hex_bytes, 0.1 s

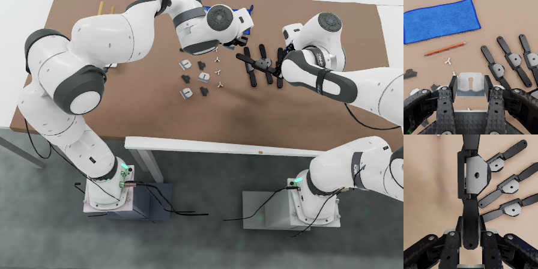R 298 964 652, -17 97 18, 44 -9 89, 24. L 116 913 753, 18 86 48, 94 -1 -34, 44. Camera 1114, 1 93 37, 100 -1 0

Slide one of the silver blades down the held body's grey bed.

800800800800800800FE97C68917CF7F0850835F64
